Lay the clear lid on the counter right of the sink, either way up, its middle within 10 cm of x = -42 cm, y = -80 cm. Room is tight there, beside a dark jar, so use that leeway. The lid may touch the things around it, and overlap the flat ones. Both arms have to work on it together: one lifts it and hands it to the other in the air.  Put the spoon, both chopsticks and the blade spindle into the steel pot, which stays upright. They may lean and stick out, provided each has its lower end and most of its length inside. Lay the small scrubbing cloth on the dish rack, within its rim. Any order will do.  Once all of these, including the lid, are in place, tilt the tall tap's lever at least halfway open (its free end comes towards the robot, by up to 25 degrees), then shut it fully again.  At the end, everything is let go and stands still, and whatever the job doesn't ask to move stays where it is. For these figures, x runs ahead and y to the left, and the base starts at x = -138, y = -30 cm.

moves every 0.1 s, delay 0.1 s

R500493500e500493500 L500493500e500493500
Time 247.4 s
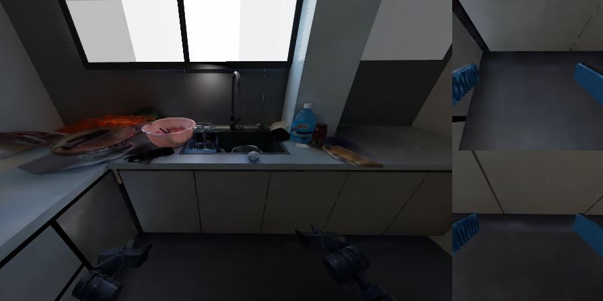C528 R599684375498568574600502500092e608641249 L393693364499567574600502500092e389643236 E500528

R502486499e501486500 L499488498e500486499
R502483499e500483499 L500485498e500483499
R502483500e500483500 L500484499e500483500
R502482500e500482500 L499484499e500482500
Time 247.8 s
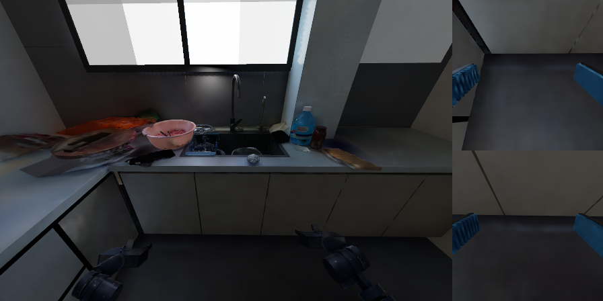C529 R598685375497568574600502502092e608642249 L392694361498567574600502501092e390645234 E500528

R502482500e500482500 L500484499e500482500
R502483499e501483500 L500484499e500483500
R501483499e501483500 L500484499e500483500
R501483500e500483500 L500484499e501483500
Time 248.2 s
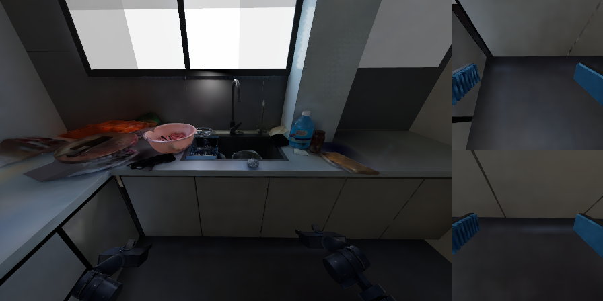C529 R601684373497568574600502502092e610641247 L394693359498567574600502501092e392644232 E500528

R502483500e500482500 L500484499e501483500
R502482500e500482500 L500484499e500482500
R501482500e500483500 L500484499e500482500
R501483499e500483500 L499484499e500483500
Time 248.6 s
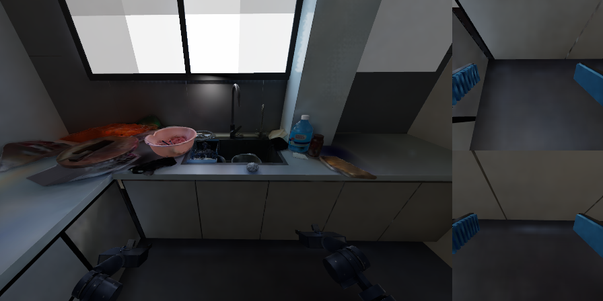C528 R597679374498568574600502500092e605636248 L391687364499567575600502500092e386638236 E500528

R502483499e501483499 L499484499e500483500
R502483500e501483500 L500484499e500483500
R502483500e500483500 L500484499e500483500
R502483499e500483499 L500484499e500482500
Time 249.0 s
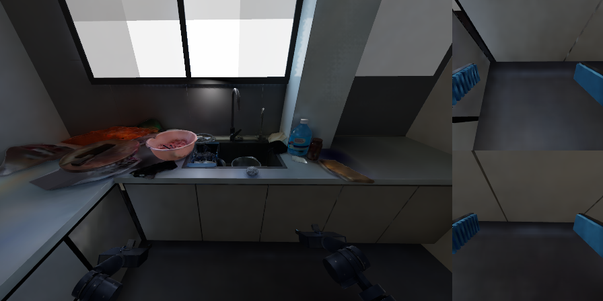C528 R602683376498568574600502501092e611640250 L396691364498567574600502500092e393642236 E500528

R501482499e500482500 L500484499e500482500
R501482500e500482500 L500484499e500483500
R502483500e501483500 L500484499e500483500
R502483499e501483500 L499484499e500483500
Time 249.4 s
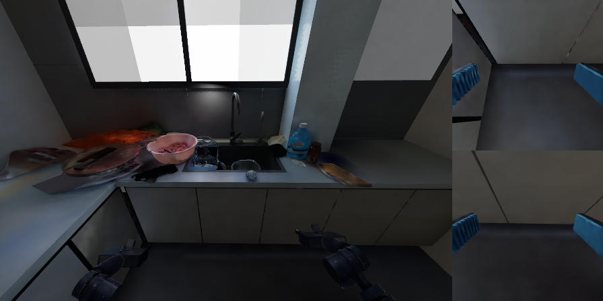C528 R599687372498568574600502501092e608644246 L392696359498567574600502500092e389647232 E500528

R502483500e500483500 L499484499e500483500
R502483500e500482500 L500484499e500482500
R501482500e500482499 L500484499e501482500
R501483499e500483500 L500484499e501483500
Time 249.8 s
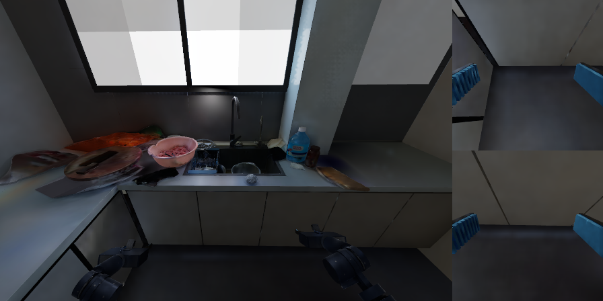C528 R599686374497568574600502501092e609644248 L393695360498567574600502501092e390646233 E500528

R502483499e501483499 L500484499e500483500
R502482500e501483500 L500484499e500483500
R501482500e500483500 L500484500e500483500
R501483499e500483500 L500484499e500483500
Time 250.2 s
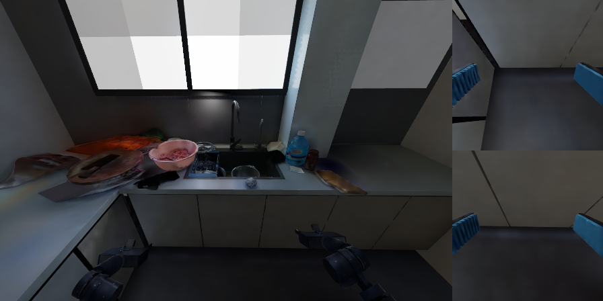C528 R599683373498568574600502500092e607640247 L393692363499567575600502499092e388643235 E500528

R502483499e500482499 L499484499e500482499
R502483500e500482500 L499484499e500482500
R501482500e500483500 L500483499e500483500
R501483500e500483500 L500484499e500483500
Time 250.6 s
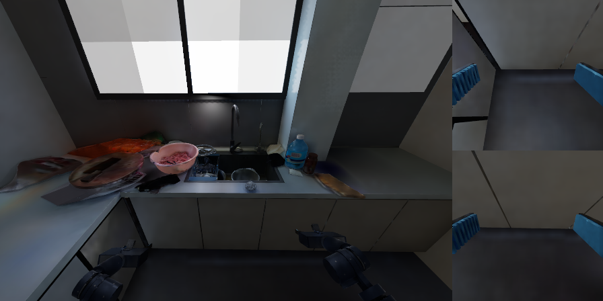C528 R597680376498568574600502501092e606637250 L391689364498567575600502500092e388640236 E500528

R502483500e501483500 L500484499e500483500
R502487499e501487500 L500489499e500487499
R502495499e500494499 L500496499e500494500
Re500497500 Le501497499
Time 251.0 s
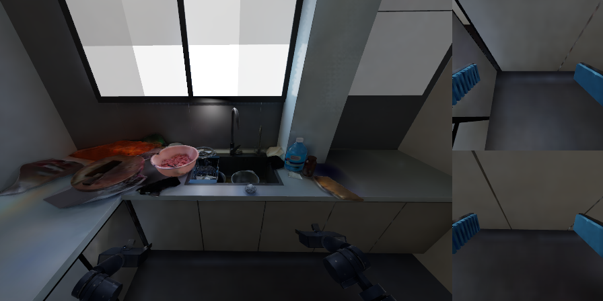C528 R597683374497567574600503502092e607641248 L390692361498567575600502501092e388644233 E500528

Re500497500 Le501497499
Re500497499 Le500497499
Re500497499 Le500497499
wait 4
R490491493502495501500 L502491501
R481482485504490502500 L504481502
R472474476505486504500e536496478 L506469503498500500500
R464468470506482505500e548491476 L509461504
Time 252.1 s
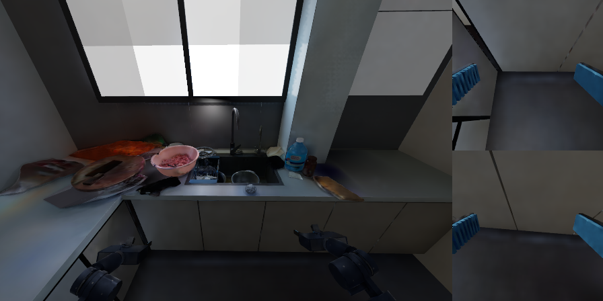C528 R590677370487564576599505513092e611641244 L391686361497567574600502502092e388644235 E500528

R464467467507480504500 L510459505499500499500
R463466467507481505500 L509459504498500499500
R463466468506481505500e551476491 L509458504
R464466468507480505500e554470499 L509458505499501500500
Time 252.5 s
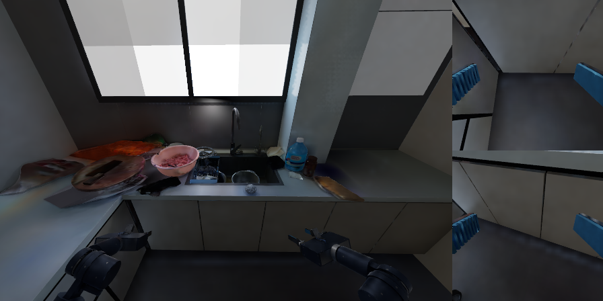C528 R573662356460554574590509542092e630636236 L395669362498569572600502502092e389643244 E500528

R465466468507481505500 L509459505498501500500
R464465468507481504500 L509458505
R463465468507481504500e542460517 L509457505499500499500
R464465469507481505500 L509458505
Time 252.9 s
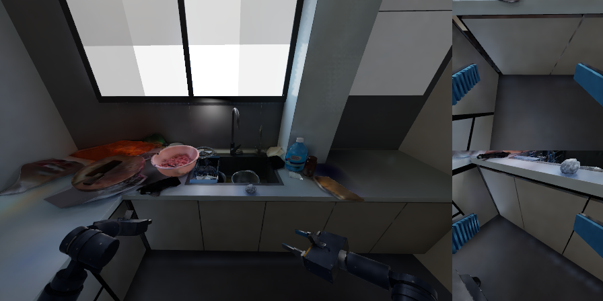C528 R556646341435542564573510567092e650622238 L398651364498571570600502501092e391640258 E500528

R465465469508480504500 L509458505499500500500
R464464469507481505500 L510458505498500500500
R465463469507481505500 L510457505
R465463469508481505500 L509457505499501499500
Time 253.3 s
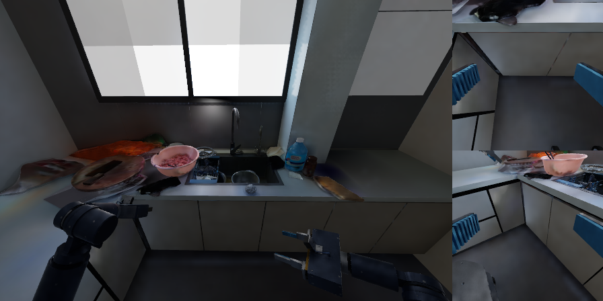C528 R540631326416530545549506587092e661605250 L402633366498573568600501501092e395632274 E500528

R472470477507485503500 L507465505
R479477483505488502500 L506473504499500500500
R490488492502494502500 L503487501
R498496500 L501496500
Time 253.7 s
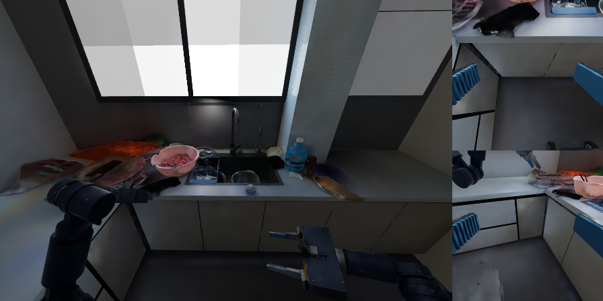C528 R528619317407522528529501596092e663592264 L405619368499574568600501500092e398624286 E500528

hold
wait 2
B504498500
B508495500
B513493500
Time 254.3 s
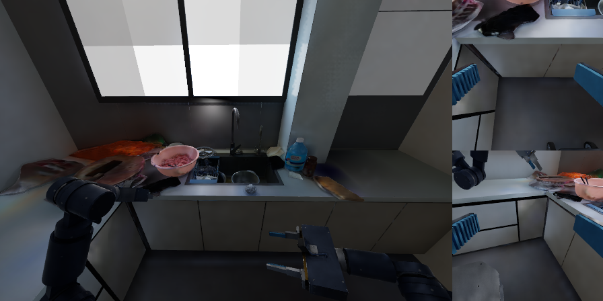C528 R528619316406522528528501596092e663592265 L405618368499574568600501501092e398623287 E500528

B516491500
B517491500
B518490500
B517490500
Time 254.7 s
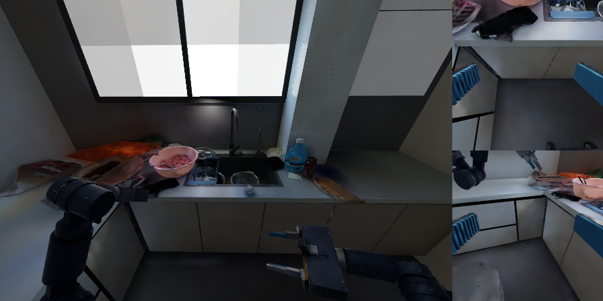C529 R532621317407522528529501596092e666594263 L409621369500574568600501500092e402626288 E500528

B517490500
B517490500
B518490500
B518490500
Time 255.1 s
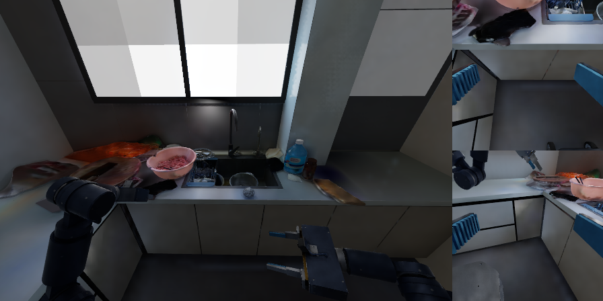C528 R531618317407522528529501596092e666591263 L409618369500574568600501500092e401623288 E500528

B518490500
B518490500
B517490500
B517490500
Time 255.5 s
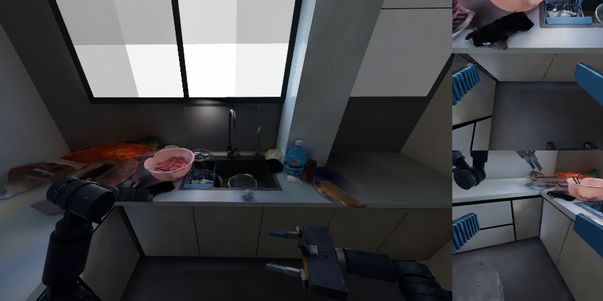C528 R531618319406522528529501596092e666591267 L408618371499574568600501500092e401623290 E500528

B517490500
B517490500
B518490500
B518490500
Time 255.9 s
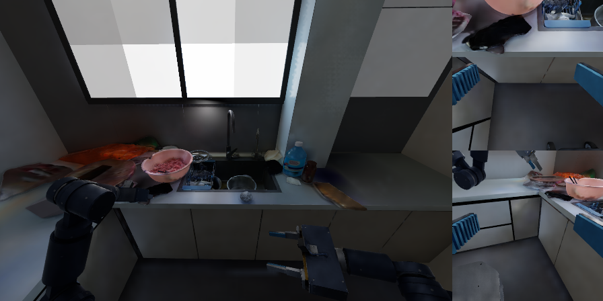C528 R531619316407522529530501595092e665592262 L409619370500574568600501499092e401624288 E500528

B518490500
B518490500
B517490500
B517490500
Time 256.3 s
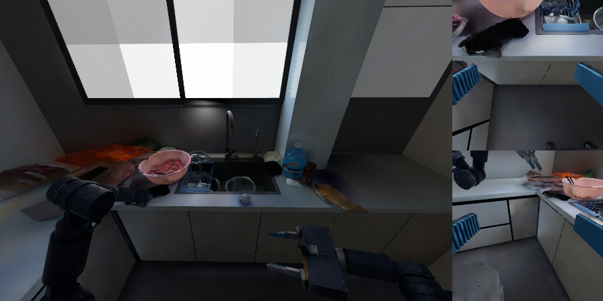C528 R528622320407522528529501596092e663595266 L406622372500574568600501500092e398626291 E500528

B517490501
B517490501
B518490500
B518490500
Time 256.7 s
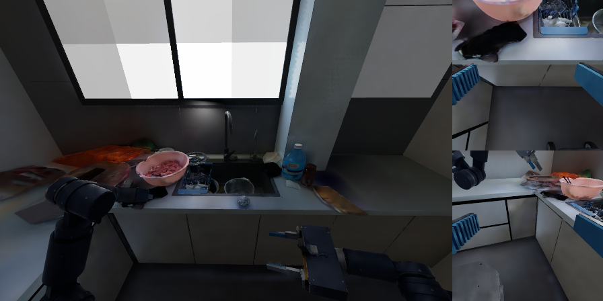C528 R531620323406522528528501596092e666593270 L408620374499574568600501501092e401624293 E500528

B518490500
B518490500
B517490500
B517490500
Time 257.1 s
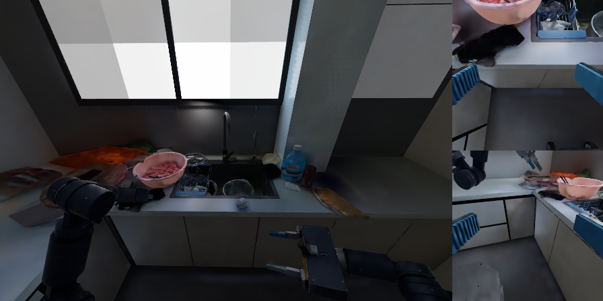C529 R532621317407522529530501596092e666595263 L410621370500574568600501499092e402626289 E500528

B517490500
B517490500
B518490500
B518490500
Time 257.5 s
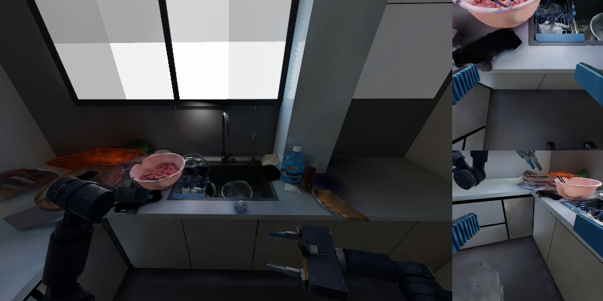C528 R534619317407522528529501596092e669592264 L412619369500574568600501500092e404623288 E500528

B518490500
B518490500
B517490500
B517490500
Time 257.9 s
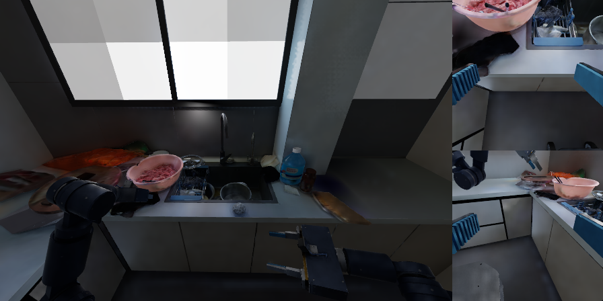C528 R528618321407522529530501595092e662591266 L406617374500574568600501499092e398622293 E500528

B517490500
B517490500
B518490500
B518490500
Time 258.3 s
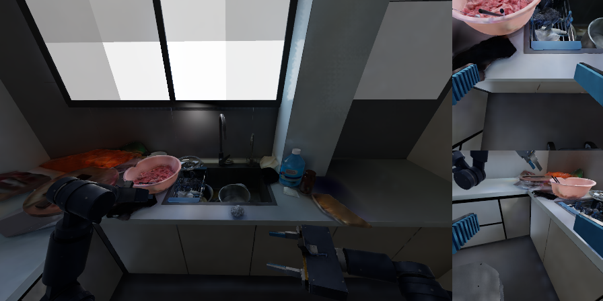C528 R532620316407522528529501596092e667594262 L410620369500574568600501500092e402625288 E500528

B518490500
B518490500
B517490500
B517490500
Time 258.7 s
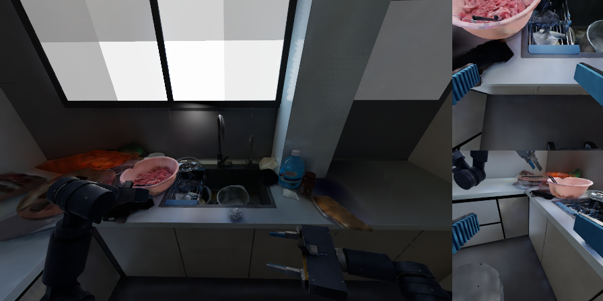C529 R532620317406522528529501596092e666593264 L409620369499574568600501500092e401624287 E500528

B517490500
B517490500
B518490500
B518490500
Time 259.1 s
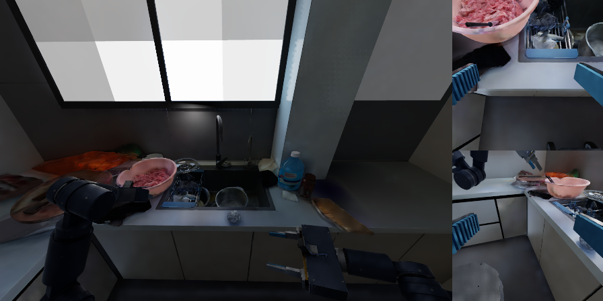C529 R531622317407522529529501596092e665595263 L409621370500574568600501499092e401626289 E500528

B518490500
B517490500
B517490500
B517490500
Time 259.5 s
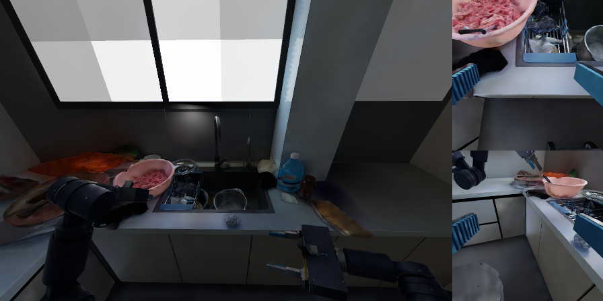C529 R530620318407522529529501596092e665593264 L408620371500574568600501499092e400625289 E500528

B517490500
B518490500
B518490500
B518490500
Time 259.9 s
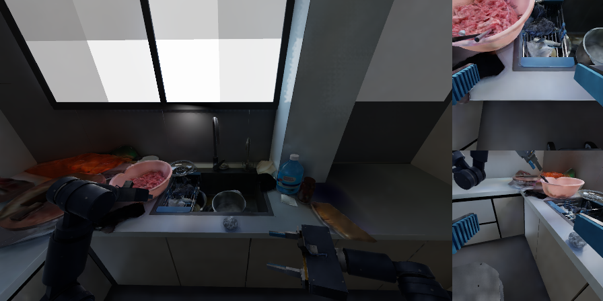C528 R531618319406522528528501596092e666591267 L408618371499574568600501500092e401622289 E500528

B518490500
B517490500
B517490500
B517490500
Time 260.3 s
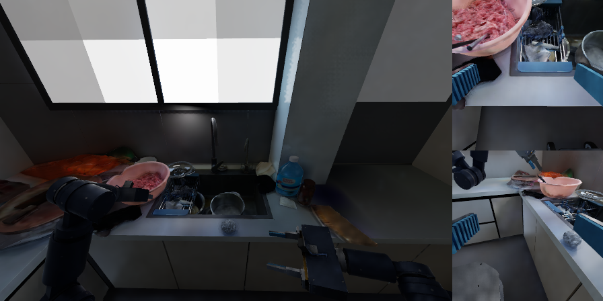C528 R532618316407522528529501596092e667591263 L410618369500574568600501500092e402622287 E500528

B517490500
B518490500
B518490500
B518490500
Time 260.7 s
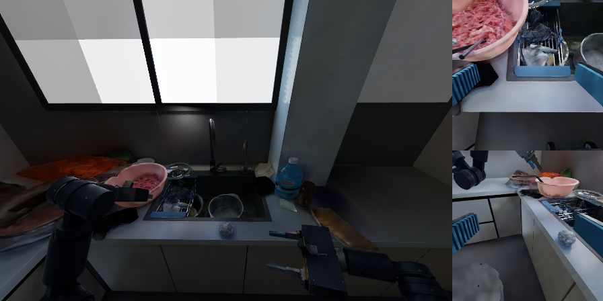C528 R531619322406522527528501596092e667592270 L408618373499574568600501501092e402623292 E500528

B518490500
B517490500
B517490500
B517490500
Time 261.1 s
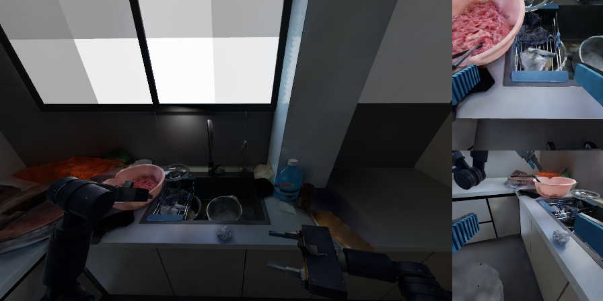C528 R532620318407522529530501595092e666593263 L410620371501574568600501499092e402625290 E500528

B517490500
B518490500
B518490500
B518490500
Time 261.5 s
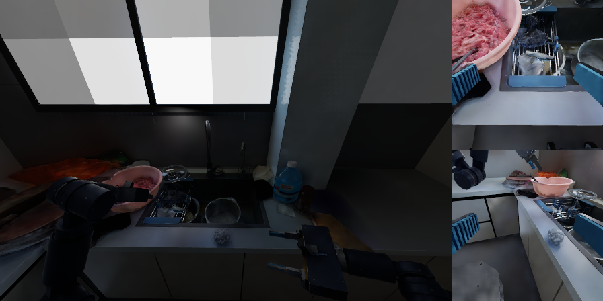C529 R531616318407522529529501596092e666589265 L409616371500574568600501499092e401620290 E500528

B518490500
B517490500
B517490500
B517490500
